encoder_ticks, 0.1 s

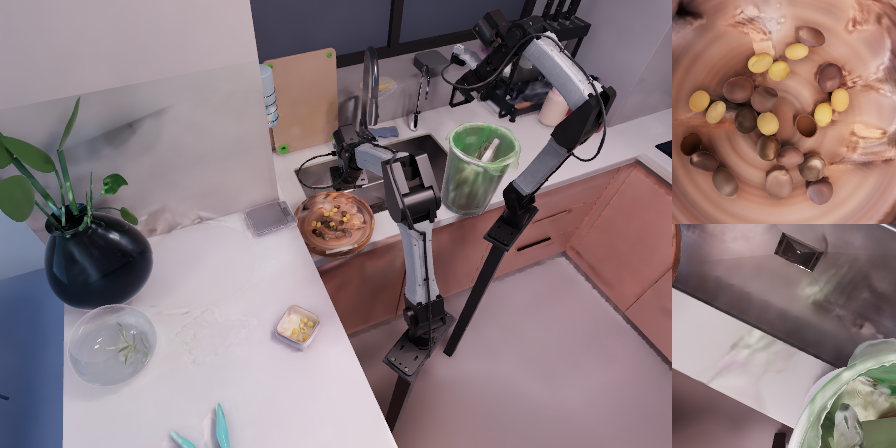R joints -12 77 99 -85 -6 -11, 274 -290 317, 47 1 -88, 0 -100 0, 98. L joints -27 117 90 -36 0 8, 442 27 88, 41 -21 -89, -55 -83 -6, 33. Camera -139 727 969, 43 -49 -76, -75 -66 0
1908,2923,3175,1086,1977,1924,98,1743,3376,3068,1643,2050,2136,33

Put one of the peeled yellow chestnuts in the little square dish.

1908,2923,3175,1086,1977,1924,98,1732,3487,3160,1583,2070,2327,32
